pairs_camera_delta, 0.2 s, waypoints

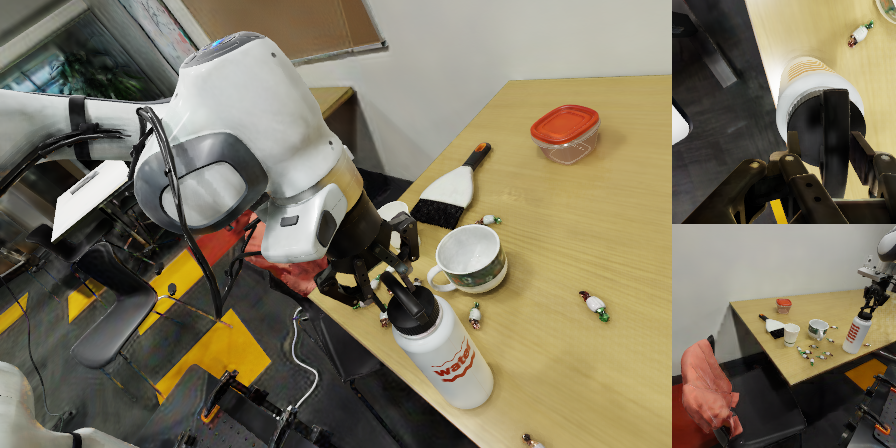R 73 89 503, 48 67 56, 81 -59 1, 40. Camera 647, -50 -66 -55

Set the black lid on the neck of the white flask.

position x=+3 y=-4 z=-5 rotation rx=-0.1 ry=+0.4 rz=-1.0 grip=-1
